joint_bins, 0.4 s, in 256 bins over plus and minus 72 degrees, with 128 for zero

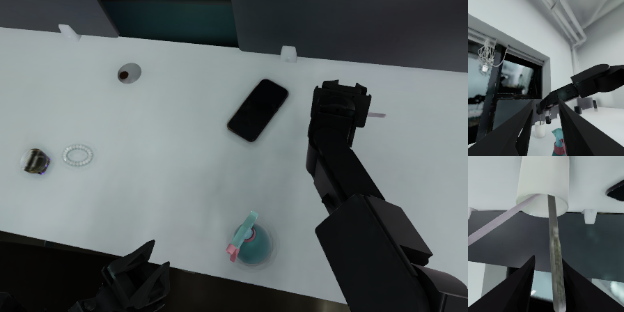R joints 76 168 -43 -49 39 34 -7, 765 -221 161, 85 -20 -48, 19 98 -7, 34. L joints 66 -46 -92 131 67 42 44, 381 71 260, 55 -54 64, -70 -71 0, 39. Camera 326 -126 830, 37 16 -92, 13 -98 -12

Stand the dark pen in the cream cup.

116 123 126 105 124 139 134 91 128 128 128 128 128 128 128 101
